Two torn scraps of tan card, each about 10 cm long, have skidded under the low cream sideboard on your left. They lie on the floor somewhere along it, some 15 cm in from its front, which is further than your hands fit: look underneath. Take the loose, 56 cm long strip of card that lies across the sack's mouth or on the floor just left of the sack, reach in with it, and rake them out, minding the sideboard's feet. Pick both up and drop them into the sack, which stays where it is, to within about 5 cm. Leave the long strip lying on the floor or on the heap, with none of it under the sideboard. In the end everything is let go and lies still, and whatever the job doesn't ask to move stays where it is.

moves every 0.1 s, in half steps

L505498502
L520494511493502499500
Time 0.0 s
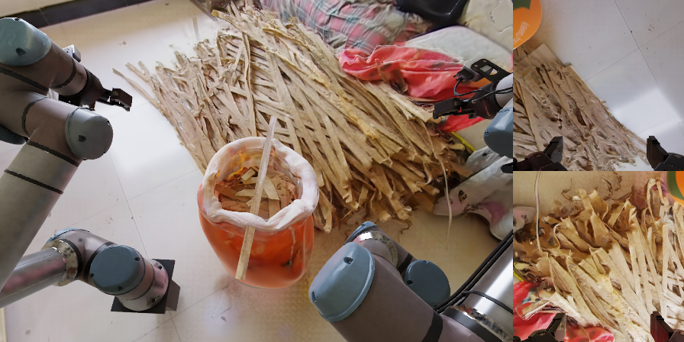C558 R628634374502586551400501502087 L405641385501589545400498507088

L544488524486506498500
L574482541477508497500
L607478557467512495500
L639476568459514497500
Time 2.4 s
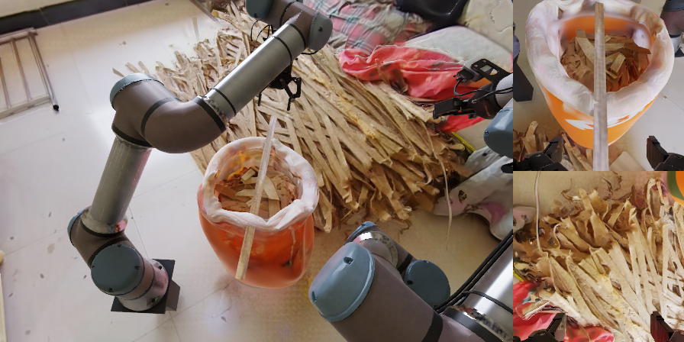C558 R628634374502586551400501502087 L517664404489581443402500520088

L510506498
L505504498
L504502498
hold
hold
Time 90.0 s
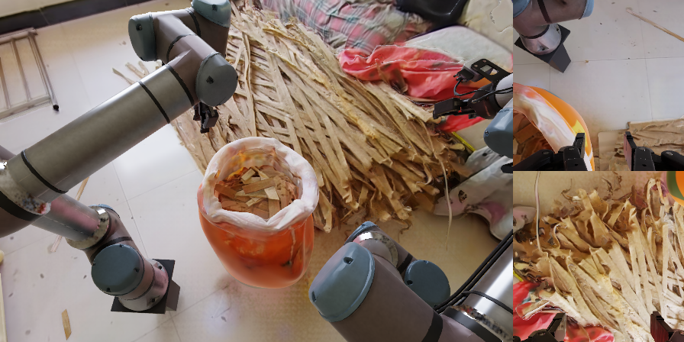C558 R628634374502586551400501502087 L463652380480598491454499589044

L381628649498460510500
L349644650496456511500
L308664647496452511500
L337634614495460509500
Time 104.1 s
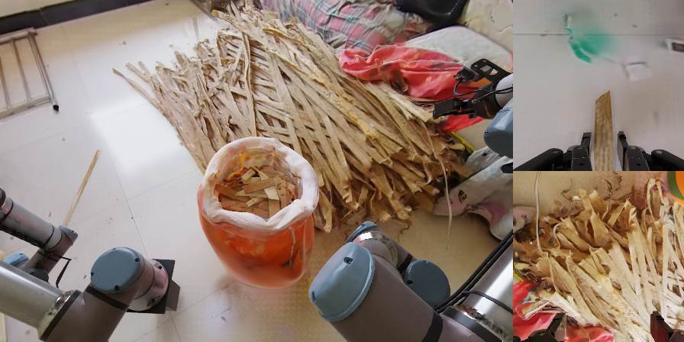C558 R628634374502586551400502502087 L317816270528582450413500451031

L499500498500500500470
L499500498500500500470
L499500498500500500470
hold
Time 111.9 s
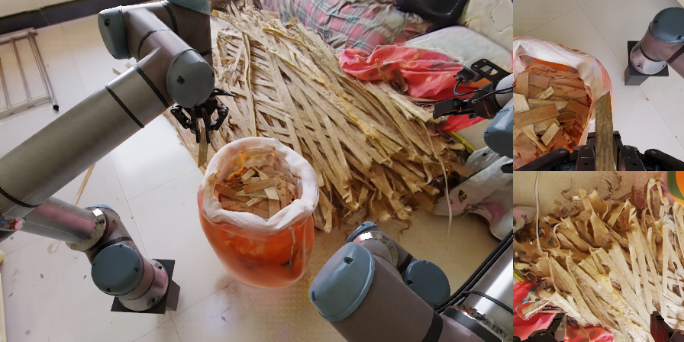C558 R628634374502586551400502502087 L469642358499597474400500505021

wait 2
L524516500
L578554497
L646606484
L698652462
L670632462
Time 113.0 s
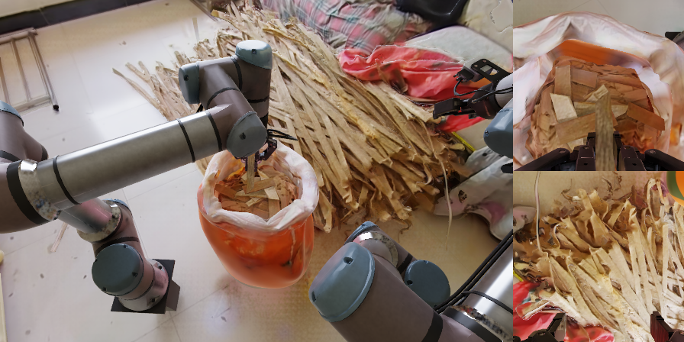C558 R628634374502586551400502502087 L500666351499597474400500506021

L532532483
L516516491
L506508495
L503506497
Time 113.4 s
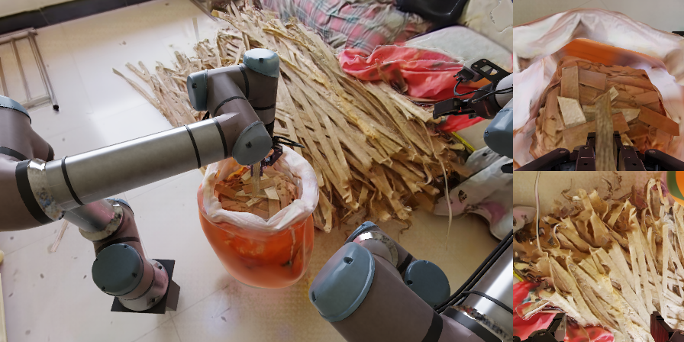C558 R628634374502586551400502502087 L503669350499597474400500506021

L501504497
hold
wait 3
L500500500500500500524
L500498500500500500524
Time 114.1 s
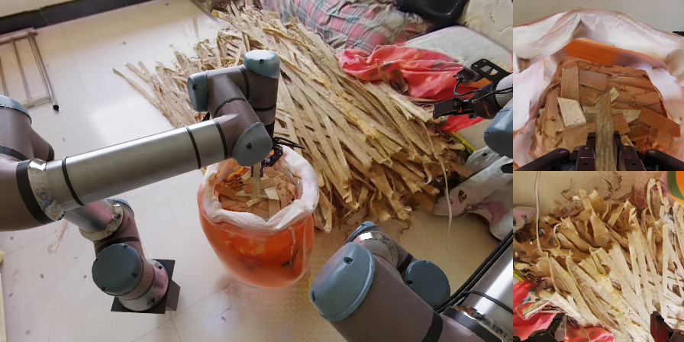C558 R628634374502586551400502502087 L503669349499597474400500506021

L493466503500500500524
L485434505500500500524
L458404510500500500523
L437386516500500500508
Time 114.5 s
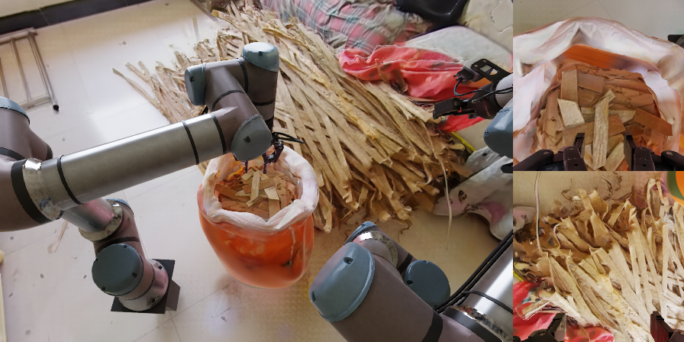C558 R628634374502586551400502502087 L501664350498596474400500506044

L414380519
L398378522
L388378525
L382378525
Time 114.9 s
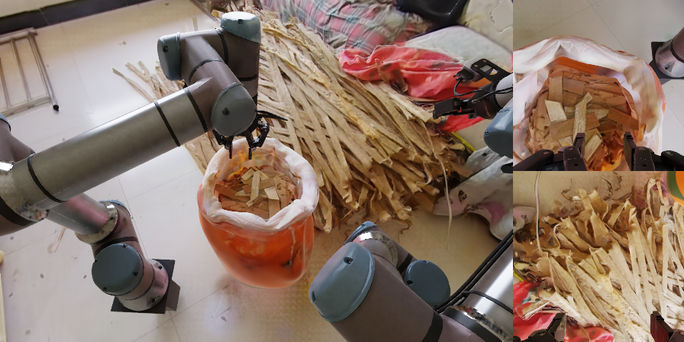C558 R628634374502586551400502502087 L490650352498596474400500506044

L380378526
L378378527
L406406521
L436434514
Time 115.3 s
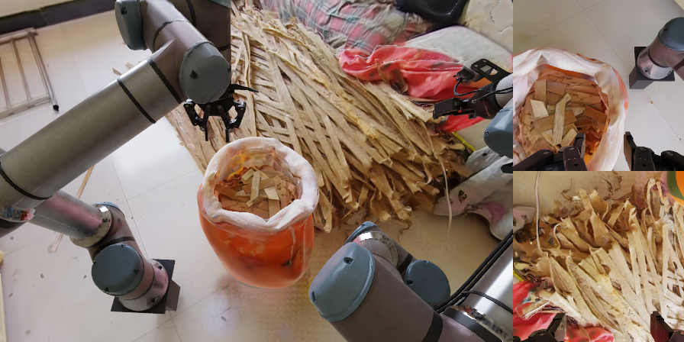C558 R628634374502586551400502502087 L477636355498596473400500506044

L461462507
L479478503
L490488502
L494492501
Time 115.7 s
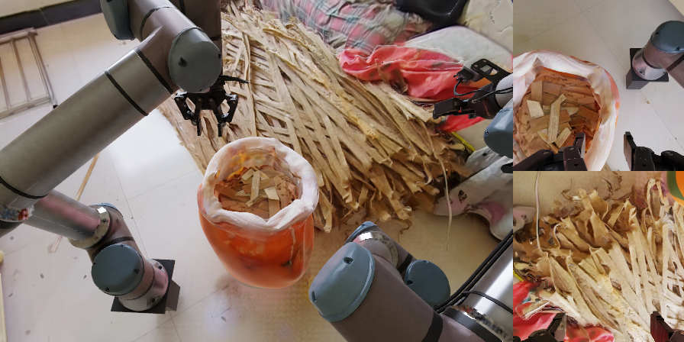C558 R628634374502586551400502502087 L474633356498596473400500506044

L496494502
L496496502
L496496502
L496496502
L496496502
L496496502
L496496502
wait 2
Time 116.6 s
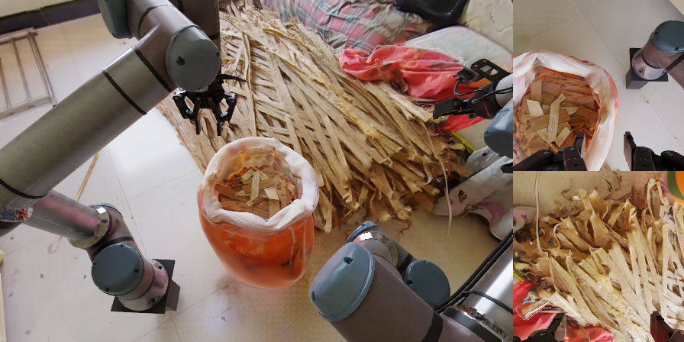C558 R628634374502586551400502502087 L473632356498596474400500506044

hold
hold
hold
hold
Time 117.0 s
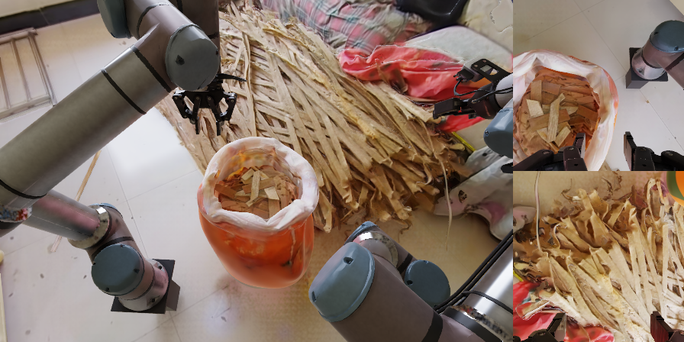C558 R628634374502586551400502502087 L473632356498597474400500506044

hold
hold
hold
hold
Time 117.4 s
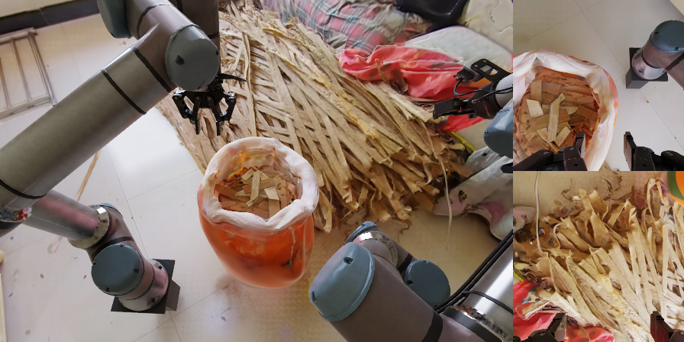C558 R628634374502586551400502502087 L473632356498597474400500506044

hold
hold
hold
hold
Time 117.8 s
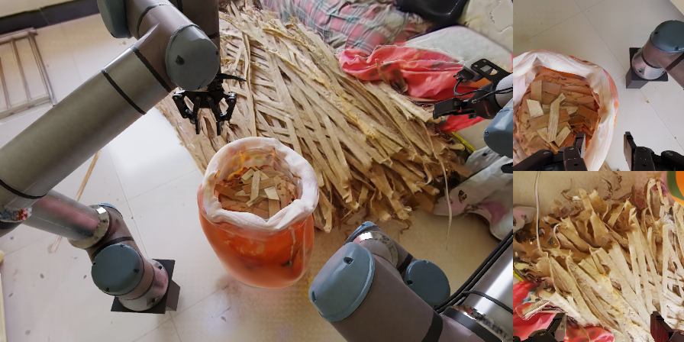C558 R628634374502586551400502502087 L473632356498597474400500506044

done
